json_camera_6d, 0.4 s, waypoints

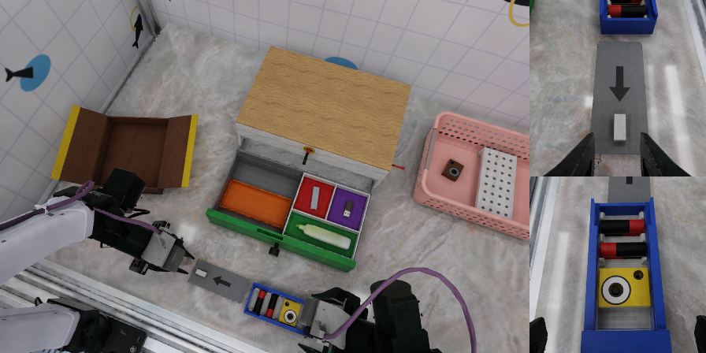R 87 267 625, -67 6 74, 33 -87 36, 85. L -159 174 679, 73 51 45, -35 85 -39, 27. Camera 753, 0 -38 -92
{"right": {"position": [0.087, 0.267, 0.625], "rotation": [-0.670, -0.487, -0.561, 0.329, -0.871, 0.364], "gripper": 0.085}, "left": {"position": [-0.159, 0.174, 0.679], "rotation": [0.584, -0.128, -0.802, -0.353, 0.850, -0.392], "gripper": 0.027}}

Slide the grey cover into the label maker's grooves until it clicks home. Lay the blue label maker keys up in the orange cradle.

{"right": {"position": [0.087, 0.268, 0.625], "rotation": [-0.670, -0.486, -0.561, 0.328, -0.872, 0.365], "gripper": 0.085}, "left": {"position": [-0.158, 0.179, 0.672], "rotation": [0.527, -0.126, -0.840, -0.368, 0.857, -0.360], "gripper": 0.027}}
